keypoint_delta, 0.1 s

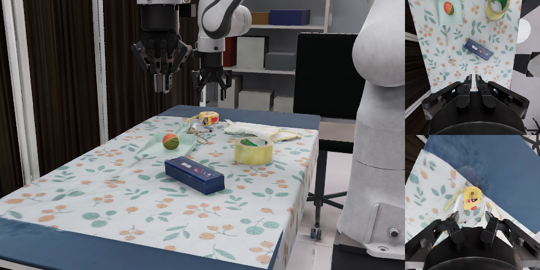R 32 309 1498, 1 100 -2, 96 -1 29, 68. L -83 159 923, 1 100 0, 93 -1 -37, 12. Camera 406, 0 28 96, 100 0 0

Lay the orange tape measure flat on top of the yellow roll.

R499510514497500503496501504 L500500500
